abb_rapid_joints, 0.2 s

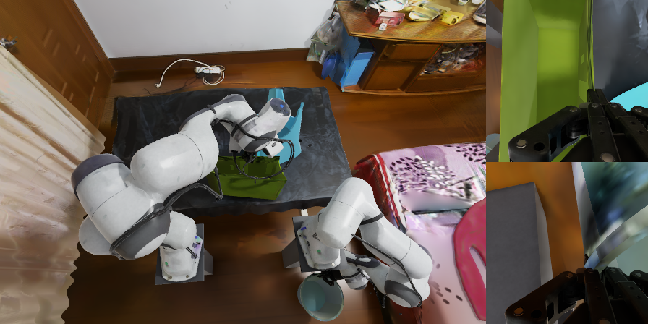R joints -130 101 -2 -94 -64 155 -144, -165 -412 266, -4 57 -82, -98 14 14, 5. L joints -19 -16 -34 -136 5 112 43, 278 3 976, 6 30 -95, 99 -14 2, 2. Camera -197 42 1842, 46 -3 -89, -7 -100 0
T_ROB_R: MoveAbsJ [-130.3,100.6,-2.2,-94.4,-63.8,155.5,-144.2], vmax, fine, tool0;
T_ROB_R: g_MoveTo 5.3;
T_ROB_L: MoveAbsJ [-19.4,-16.2,-34.1,-136.5,5.5,112.0,42.7], vmax, fine, tool0;
T_ROB_L: g_MoveTo 2.4;

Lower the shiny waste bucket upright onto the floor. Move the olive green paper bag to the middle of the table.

T_ROB_R: MoveAbsJ [-130.2,100.6,-2.2,-94.7,-63.7,155.5,-144.2], vmax, fine, tool0;
T_ROB_R: g_MoveTo 0.0;
T_ROB_L: MoveAbsJ [-19.4,-16.4,-34.0,-138.8,5.3,114.9,42.4], vmax, fine, tool0;
T_ROB_L: g_MoveTo 0.0;
